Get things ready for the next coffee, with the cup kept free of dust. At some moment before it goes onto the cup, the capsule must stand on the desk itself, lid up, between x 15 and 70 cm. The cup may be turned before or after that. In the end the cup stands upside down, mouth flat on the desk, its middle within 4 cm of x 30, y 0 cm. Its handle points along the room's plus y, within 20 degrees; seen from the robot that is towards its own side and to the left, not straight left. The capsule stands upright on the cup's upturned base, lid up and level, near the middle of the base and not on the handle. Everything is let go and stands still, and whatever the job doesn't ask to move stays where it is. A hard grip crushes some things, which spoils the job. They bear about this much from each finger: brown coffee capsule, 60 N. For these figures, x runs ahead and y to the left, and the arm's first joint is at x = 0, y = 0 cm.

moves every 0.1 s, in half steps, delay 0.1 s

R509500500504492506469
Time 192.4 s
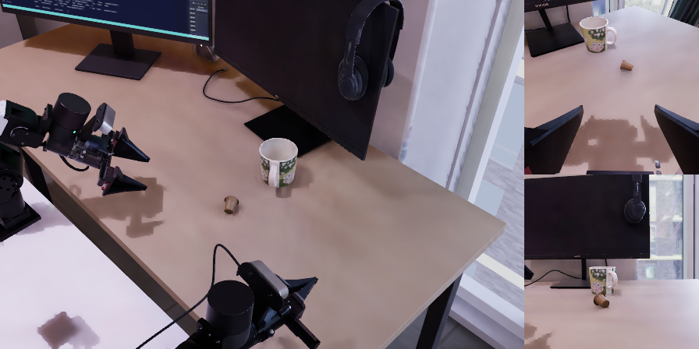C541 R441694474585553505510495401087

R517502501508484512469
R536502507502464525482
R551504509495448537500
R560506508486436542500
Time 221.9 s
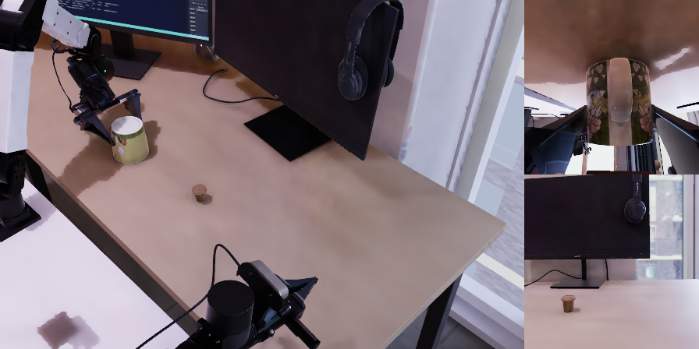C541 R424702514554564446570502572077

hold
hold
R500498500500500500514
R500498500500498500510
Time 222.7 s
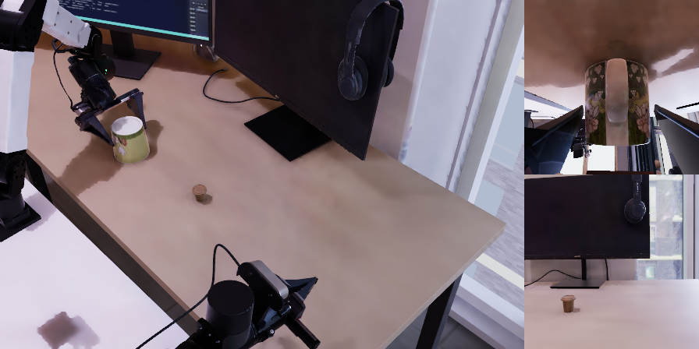C541 R424703515554565446570501571086

R499498497
R507484494501500503500
R511470490505500504500
R538464462520508520500
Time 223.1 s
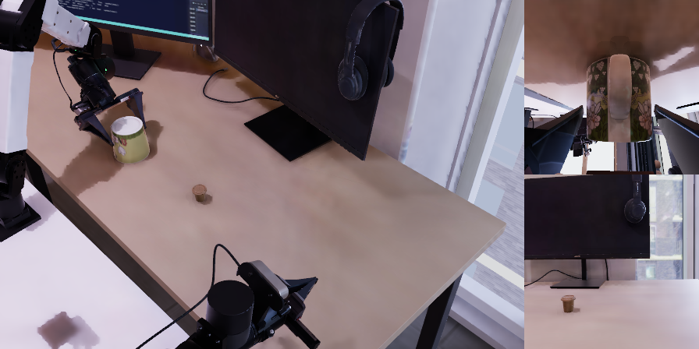C541 R424701514553565446570502572086

R560470437534516537500
R582484422550520546470
R587498420557516549470
R590504424563514547482
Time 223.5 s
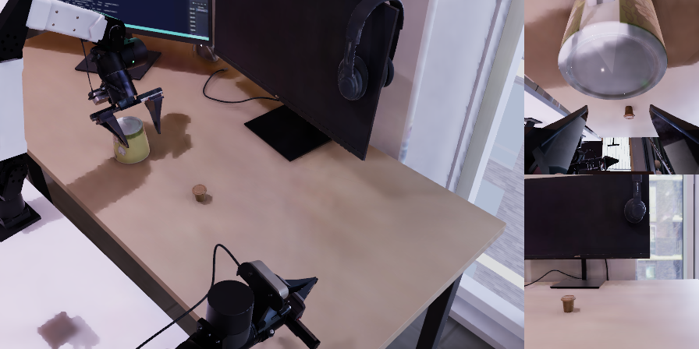C541 R437695499530586458579502561067

R593502427566514544500
R592498429572514540500
R588500429573512538500
R573498438564510532500
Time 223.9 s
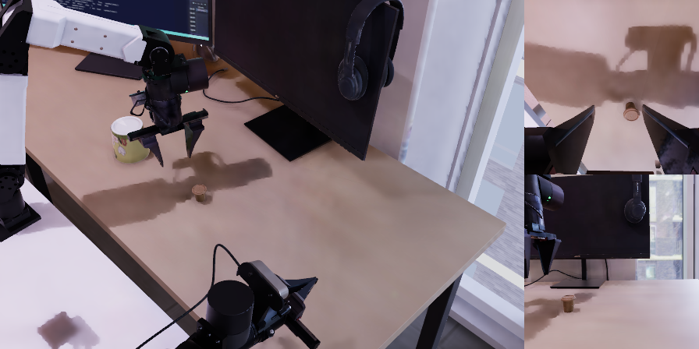C541 R456695482502600494588501548057

R561498450558508527500
R538496473541506520500
R522498485531504514500
R508496501518500508500
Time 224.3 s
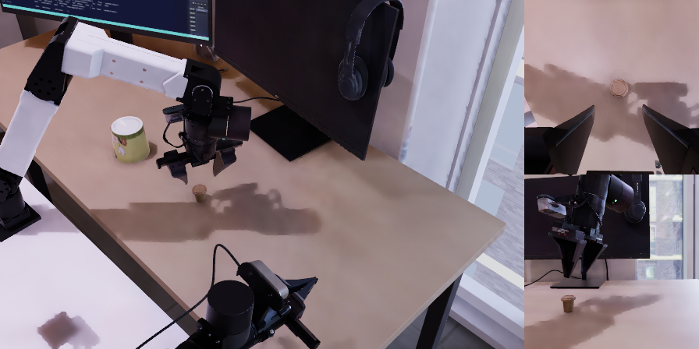C541 R467696470487596525591502541057

R503498508510498502500
R499500508
R500500509
R501498507
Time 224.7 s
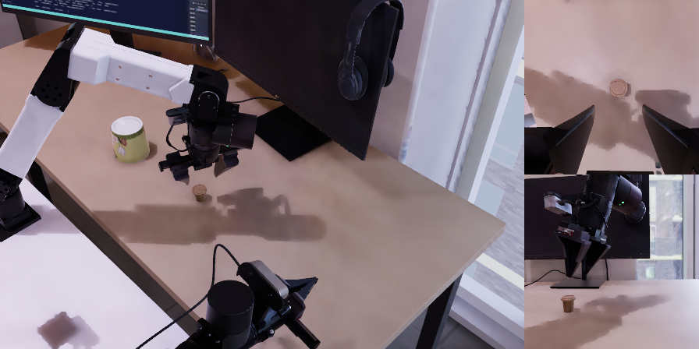C541 R468696470485595529591502541057

R503498508
R504498506
R503498503
hold
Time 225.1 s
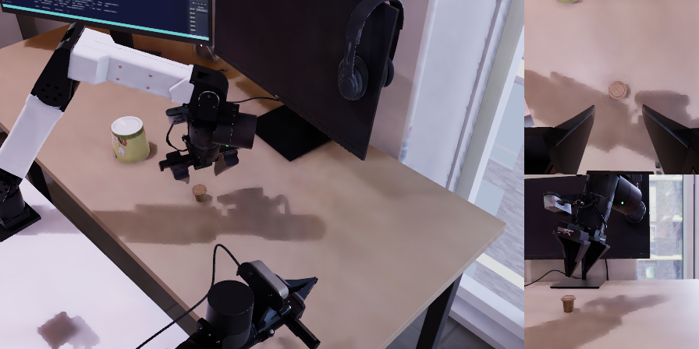C541 R468695471485594530591501541057

hold
hold
R498516506
R493530512
R490546518
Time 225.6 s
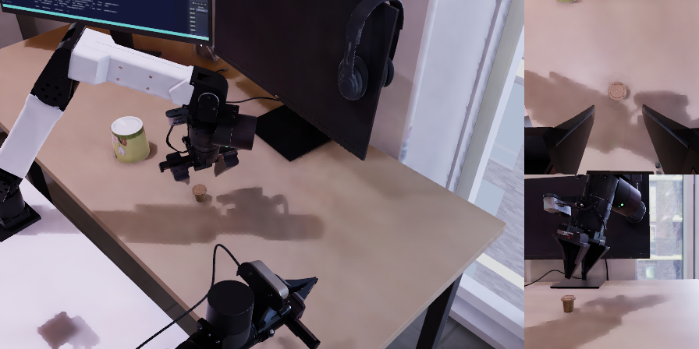C541 R467697471485594530591501542057

R493552521
R496546518501502498491
R498538514501502498491
R500528509500502500493
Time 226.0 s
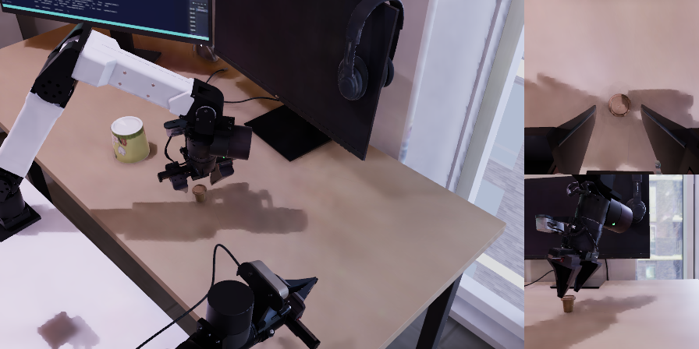C541 R465706475485594530591501542051

R499522506
R498514504500502500468
R499508502500502500469
R500504500500502500482
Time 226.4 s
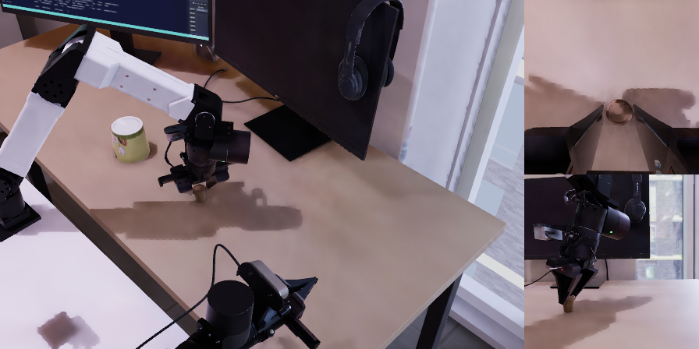C541 R465710476485594531591501542031

R500502500499500502490
R500502500499500502490
R498502499499500502490
R496502500
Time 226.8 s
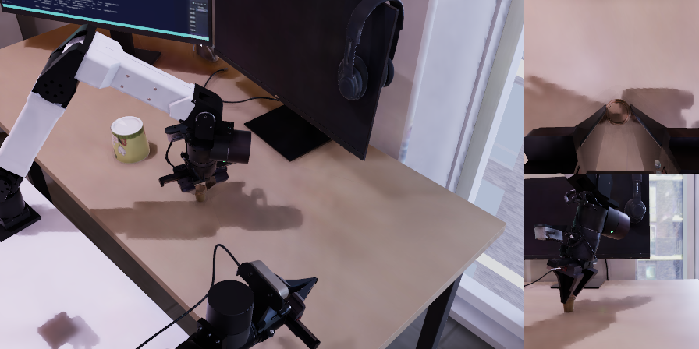C541 R466710476486594531591500542027

R496502500
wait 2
R495484502
R491466505
R471436527
R451414547
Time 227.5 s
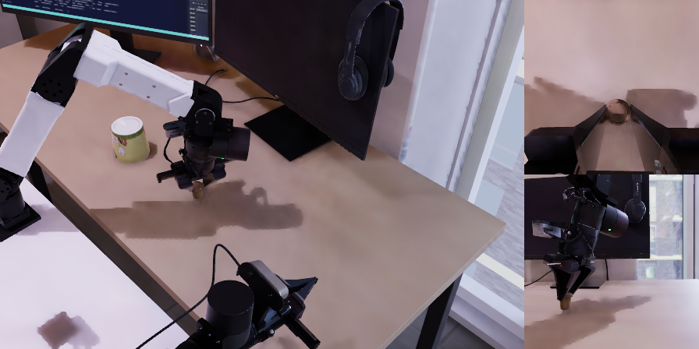C541 R463706477484594531591502542027

R427412568
R414420578
R409436585
R407444588
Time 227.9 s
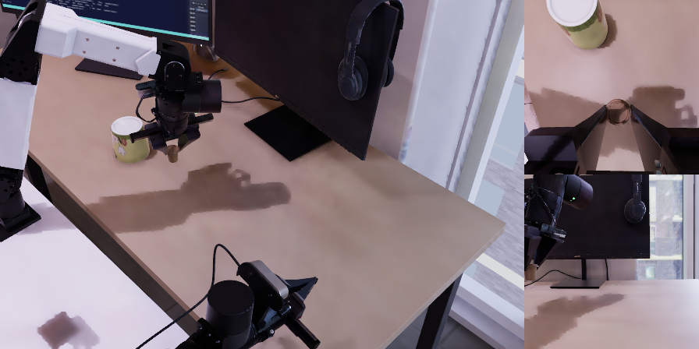C541 R449691490484594529590502544027

R417462582
R428474576503506499490
R445488561503506497490
R455492554504506495490
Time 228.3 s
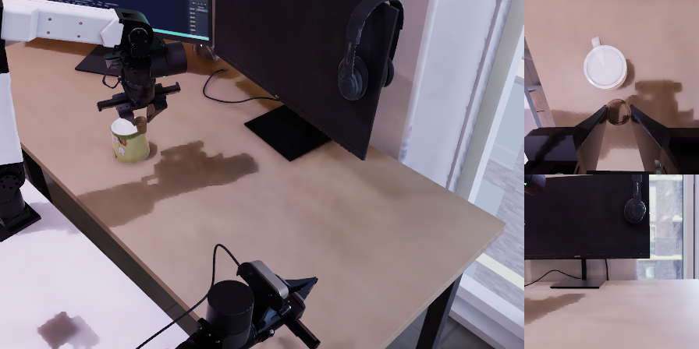C541 R432685505483594529590503544027

R466498544504504495490
R472502538504504495490
R485508529
R492510523502502494490
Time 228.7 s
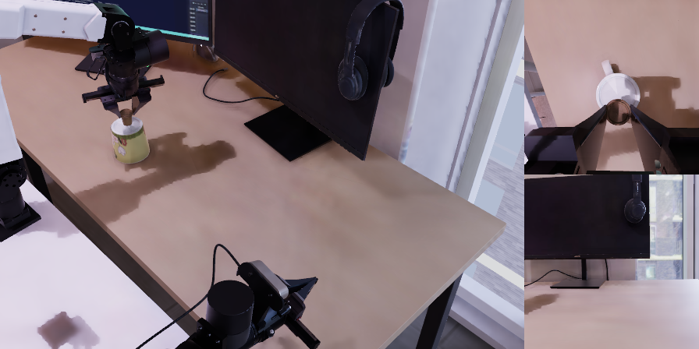C541 R424686512483594529591503542027

R499512517
R503512512502502494490
R508512508504502495490
R508510506504500495490
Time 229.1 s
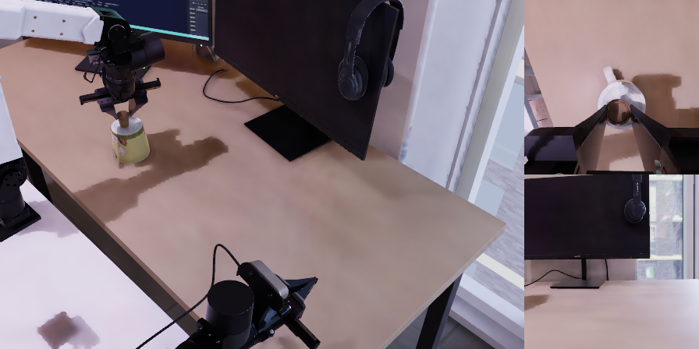C541 R422689515483594529591503542027

R510504507504500495490
R510498507504500495490
R509498504502500494490
R509498504
R509498504
R509498504
R507498503
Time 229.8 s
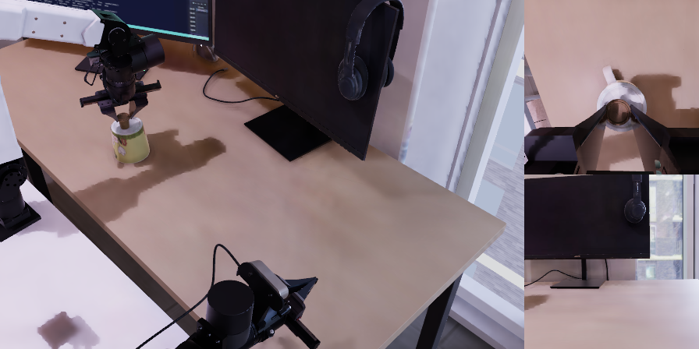C541 R422690515484594529591503542027

R506498502
R504498502
hold
hold
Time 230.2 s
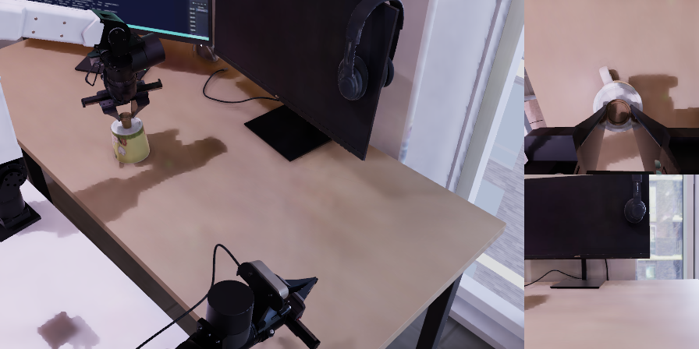C541 R423690515485594530591501542027

R501498498500500500516
R500498500500500500516
R500500500502500501511
hold
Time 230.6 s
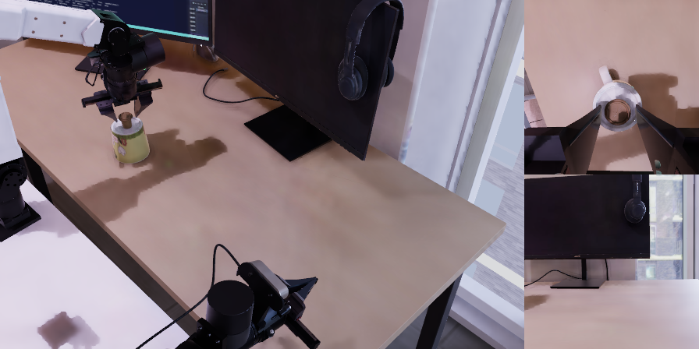C541 R423690515486594530591501542041

hold
hold
hold
R502480494502500501520
R505460489500500500520
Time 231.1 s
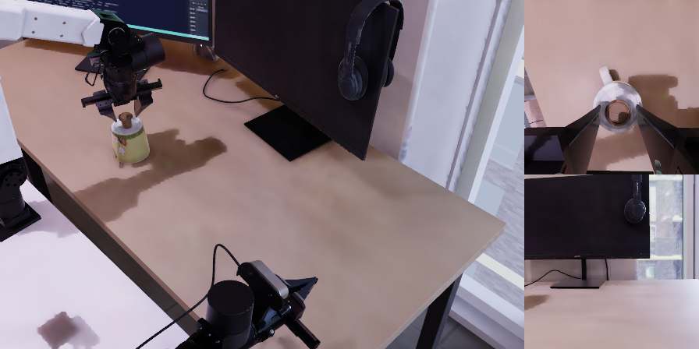C541 R423690515486594530591501542046

R506428481500500500512
R503408473
R500422476
R495446482498498506500
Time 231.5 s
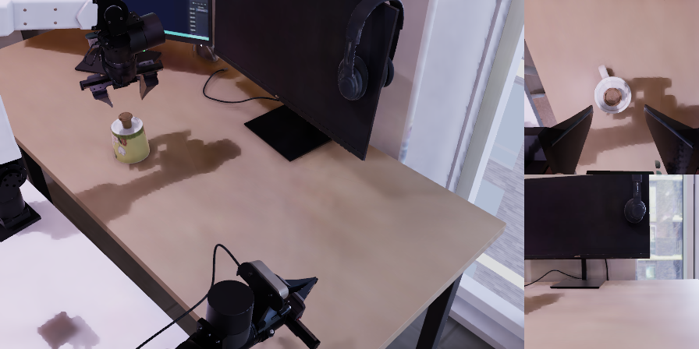C541 R426676512488594532591498541062

R493478491498498506500
R493494495
R494502498
hold
